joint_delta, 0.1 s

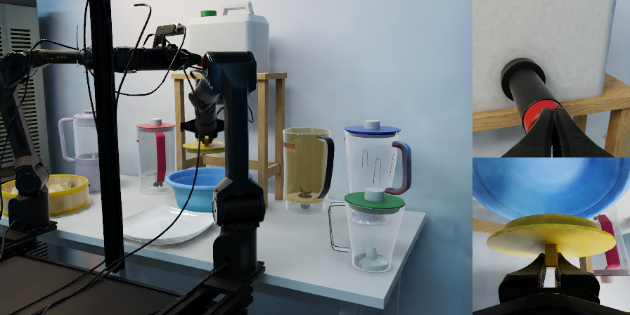R joints 42 94 -68 -37 19 43, 373 3 216, 69 40 -60, -50 87 0, 12. L joints -53 79 -74 -84 -33 82, 348 17 443, 94 -34 1, -34 -94 1, 0. Camera -817 -725 421, 87 46 -18, 47 -88 -1

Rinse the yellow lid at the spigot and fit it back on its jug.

R500500500500500500488 L506506498493505509500
